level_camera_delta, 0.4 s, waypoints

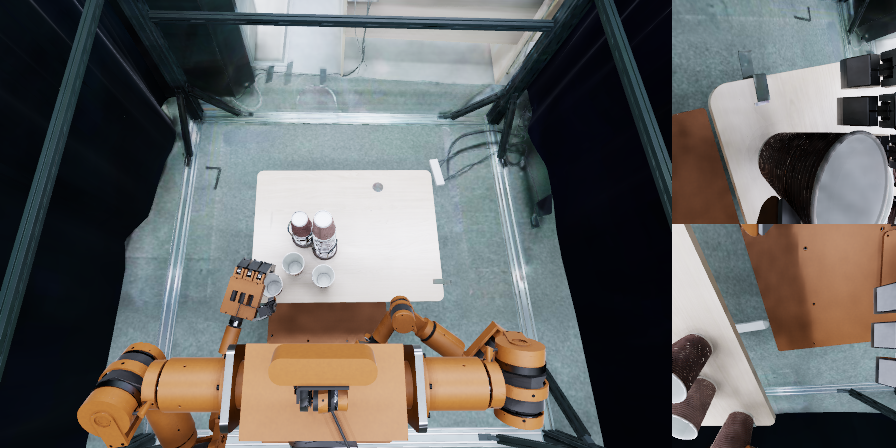R 95 1340 -4, -10 70 71, 98 -7 21, 104, tips -128 -35 145, -210 -152 119, -188 -184 116, -163 -211 102. L -235 1341 188, 13 99 -3, -51 9 86, 68, tips -131 53 134, -167 137 126, -135 158 128, -108 182 117. Camera 1463, 1 95 32, 100 -2 0

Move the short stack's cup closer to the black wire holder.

R500500500500500500499t500500500m500500500r501500500 L475505611497504499499t500500500i500500501r500500500
